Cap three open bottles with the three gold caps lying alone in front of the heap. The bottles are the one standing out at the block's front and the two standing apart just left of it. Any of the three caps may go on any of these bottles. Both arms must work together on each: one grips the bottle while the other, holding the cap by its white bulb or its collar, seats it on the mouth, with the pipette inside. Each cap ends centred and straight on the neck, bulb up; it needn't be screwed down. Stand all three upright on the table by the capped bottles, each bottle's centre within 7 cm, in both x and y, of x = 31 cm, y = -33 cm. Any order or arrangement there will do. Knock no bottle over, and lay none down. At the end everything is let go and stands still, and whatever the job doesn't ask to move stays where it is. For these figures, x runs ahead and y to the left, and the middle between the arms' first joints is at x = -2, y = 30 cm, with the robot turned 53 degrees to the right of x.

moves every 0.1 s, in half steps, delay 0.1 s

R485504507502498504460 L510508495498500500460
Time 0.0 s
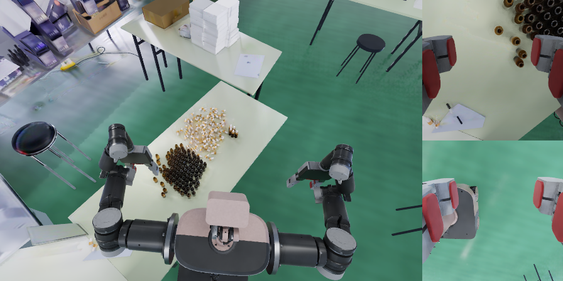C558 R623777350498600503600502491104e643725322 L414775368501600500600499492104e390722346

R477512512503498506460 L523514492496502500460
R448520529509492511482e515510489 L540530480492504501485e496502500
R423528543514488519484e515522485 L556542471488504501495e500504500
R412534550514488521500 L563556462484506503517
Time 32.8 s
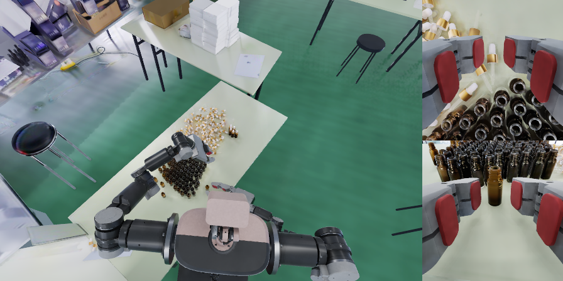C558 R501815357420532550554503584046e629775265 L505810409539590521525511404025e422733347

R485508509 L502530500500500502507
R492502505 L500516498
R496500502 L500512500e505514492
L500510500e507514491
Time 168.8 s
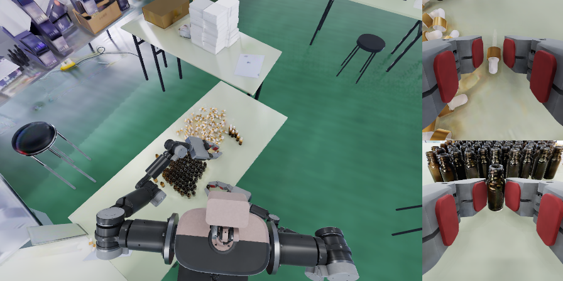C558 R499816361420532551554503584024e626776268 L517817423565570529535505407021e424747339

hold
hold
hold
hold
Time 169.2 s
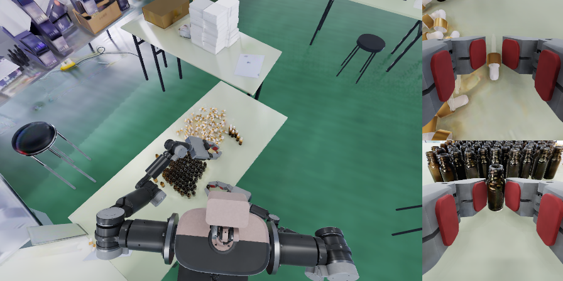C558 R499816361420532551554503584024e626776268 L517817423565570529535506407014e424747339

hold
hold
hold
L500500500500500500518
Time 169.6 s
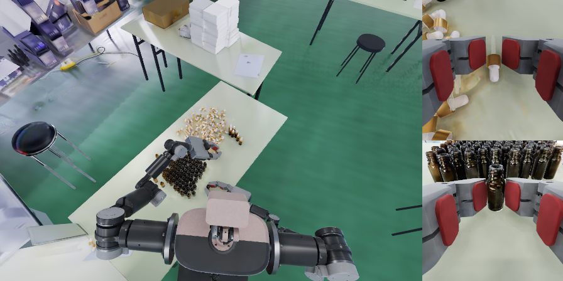C558 R499816361420532551554503584024e626776268 L517817423565570529535506407016e424747339

L500498500500500500518
L498498500
L498498498500500500506
L494498497
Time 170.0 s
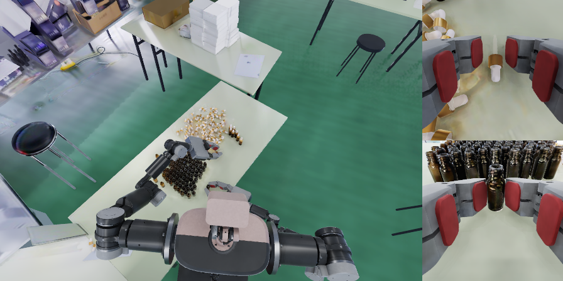C558 R499816361420532551554503584024e626776268 L517817423565570529535506407033e424747338

L490500495
L488502495500500500505
L486502495500500500505
L492500497
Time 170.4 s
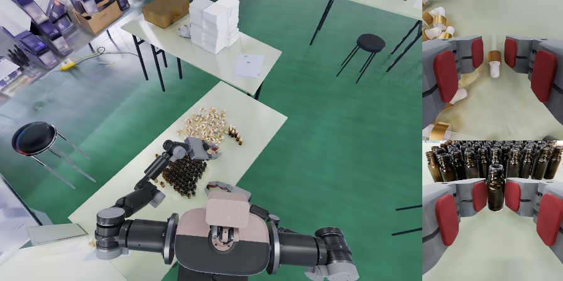C558 R499816361420532551554503584024e626776268 L515817422565570529535506406032e422748338

hold
L498500500500500500505
L498500500500500500506
hold
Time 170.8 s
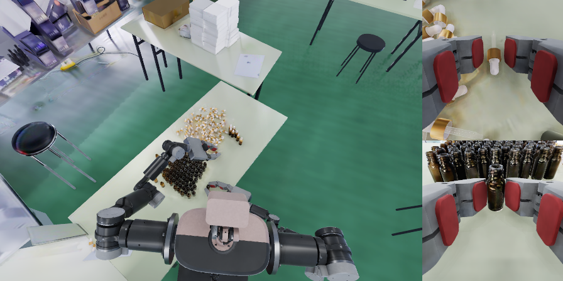C558 R499816361420532551554503584024e626776268 L514817422565570529535506406033e422749337

hold
L500500500500500500505
L500500500500500500505
hold
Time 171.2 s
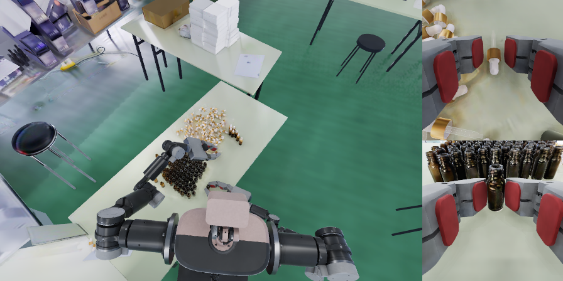C558 R499816361420532551554503584024e626776268 L514817421565570529535506406032e422749337

hold
L500500500500500500505
L500500500500500500506
hold
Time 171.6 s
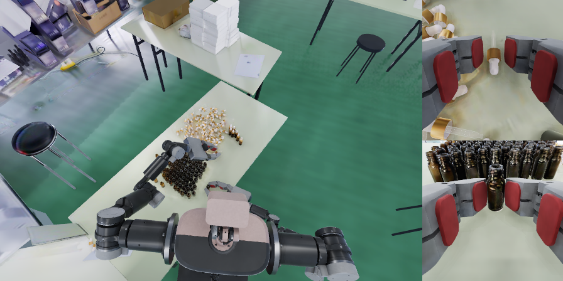C558 R499816361420532551554503584024e626776268 L514817421565570529535506406033e422749337

hold
L500500500500500500505
L500500500500500500506
hold
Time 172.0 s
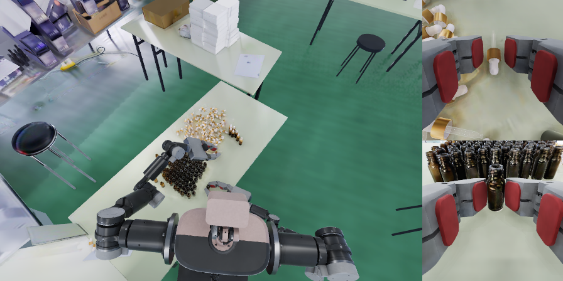C558 R499816361420532551554503584024e626776268 L514817421565570529535506406033e422749337

hold
L500500500500500500505
L500500500500500500506
hold
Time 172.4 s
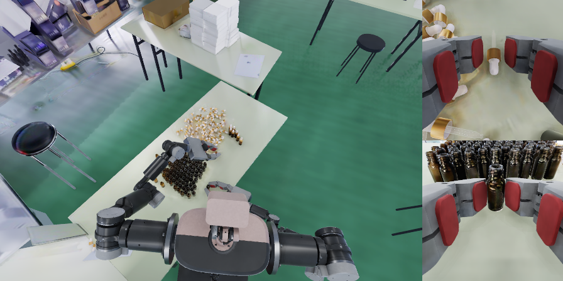C558 R499816361420532551554503584024e626776268 L514817421565570529535506406033e422749337

hold
hold
L500500500500500500507
hold
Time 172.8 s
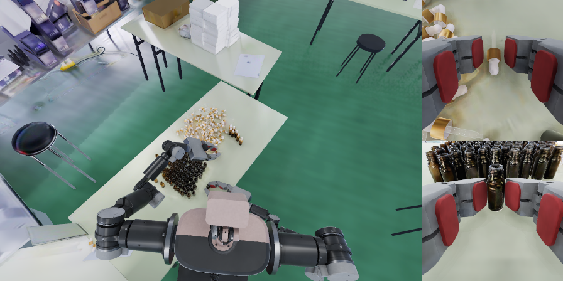C558 R499816361420532551554503584024e626776268 L514817421565570529535506406034e422749337

hold
hold
L500500500500500500506
hold
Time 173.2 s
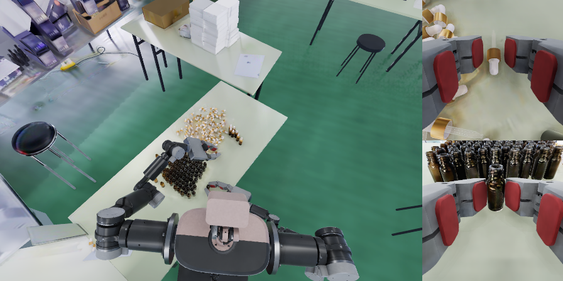C558 R499816361420532551554503584024e626776268 L514817421565570529535506406034e422749337

hold
hold
L500500500500500500506
hold
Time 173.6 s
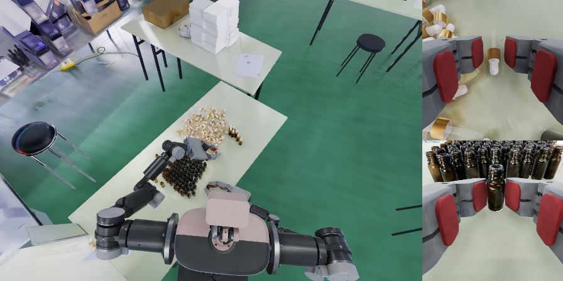C558 R499816361420532551554503584024e626776268 L514817421565570529535506406033e422749337

hold
hold
L500500500500500500506
hold
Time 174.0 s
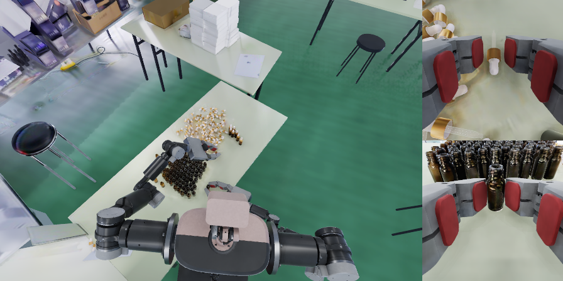C558 R499816361420532551554503584024e626776268 L514817421565570529535506406033e422749337

hold
hold
L500500500500500500506
hold
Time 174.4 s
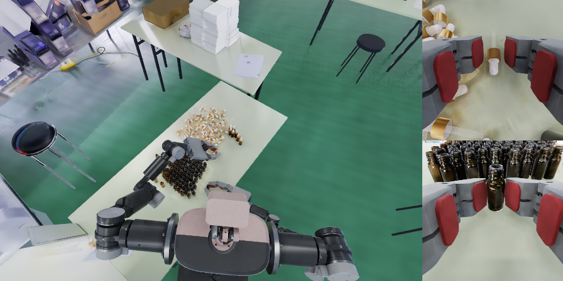C558 R499816361420532551554503584024e626776268 L514817421565570529535506406033e422749337

hold
hold
L500500500500500500507
hold
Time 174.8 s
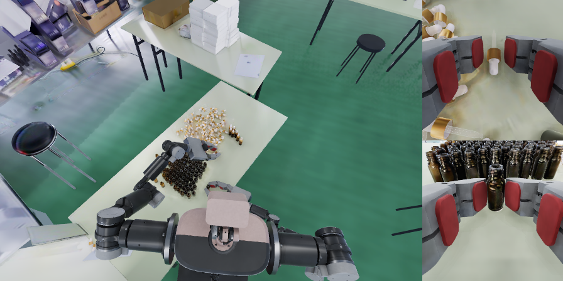C558 R499816361420532551554503584024e626776268 L514817421565570529535506406033e422749337

hold
hold
L500500500500500500507
hold
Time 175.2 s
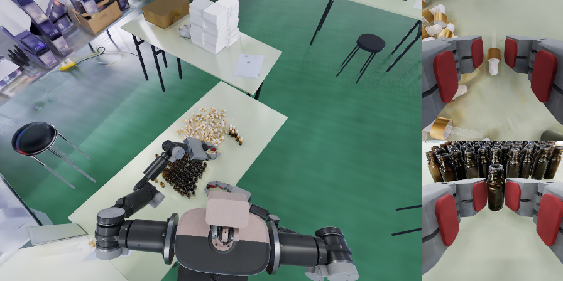C558 R499816361420532551554503584024e626776268 L514817421565570529535506406034e422749337

hold
hold
L500500500500500500507
L496500498
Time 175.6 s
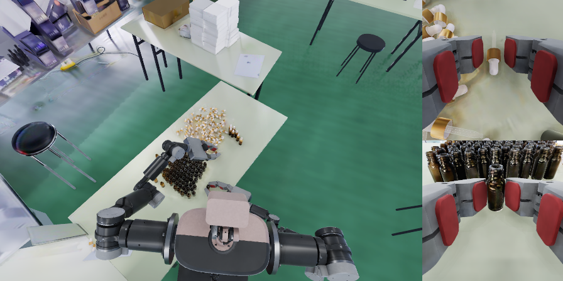C558 R499816361420532551554503584024e626776268 L514817421565570529535506406033e421749337

L490500497
L490502497
L492502497500500500507
L496502498
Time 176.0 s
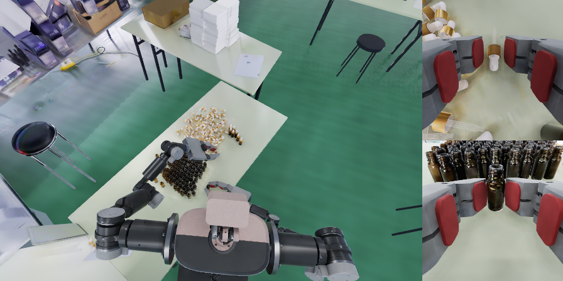C558 R499816361420532551554503584024e626776268 L512817421565570529535506406033e421750337

L498504498
L500502498
L500500500500500500507
hold
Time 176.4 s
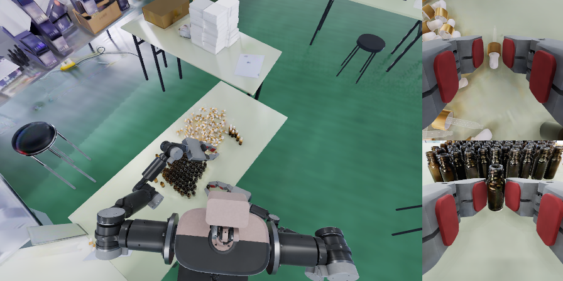C558 R499816361420532551554503584024e626776268 L512817421565570529535506406031e420751336

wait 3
L500500500500500500486
L500500500500500500486
hold
hold
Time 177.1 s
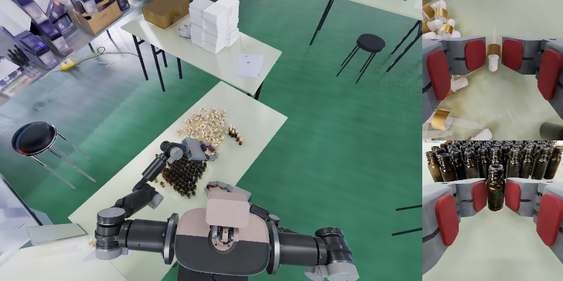C558 R499816361420532551554503584024e626776268 L512817421565570529535506406014e420751336

hold
hold
hold
hold
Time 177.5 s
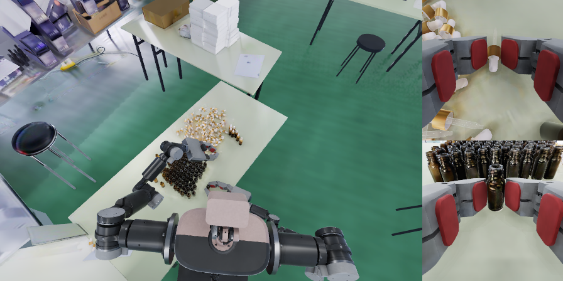C558 R499816361420532551554503584024e627775269 L512817421565570529535506406016e420751336

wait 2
R507488511 L500484498
R514476521 L500466498
R526478544500492500500 L501450486494494499500
R540486565500486500500 L504438472486488495500
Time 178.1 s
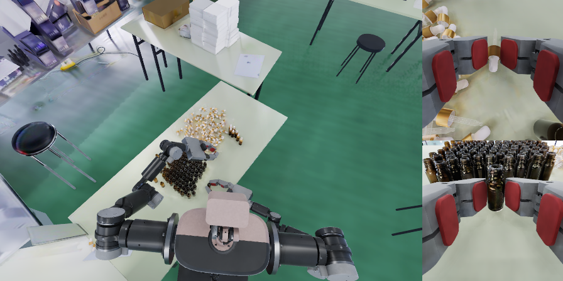C558 R501812365418531548551504586024e631772277 L512811419565571528537503407016e421750337

R552488586504484498500 L507450471467472489500
R558500587502482498500 L503472470448458484500
R554496586502482500500 L504476472442452483500
R549502574502484498500 L504478472440450483500
